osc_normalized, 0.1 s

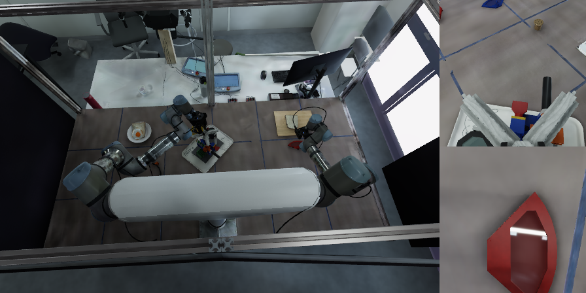R 546 -724 48, -9 -1 -100, 98 17 -9, 87. L 551 51 299, -28 -44 -85, -84 55 -1, 32. Camera -192 -6 1651, 42 -3 -91, -7 -100 0

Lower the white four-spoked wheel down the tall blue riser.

[0.000, 0.000, 0.000, 0.000, 0.000, 0.000, -0.99, 0.000, 0.000, -0.014, 0.000, 0.000, 0.000, 0.99]
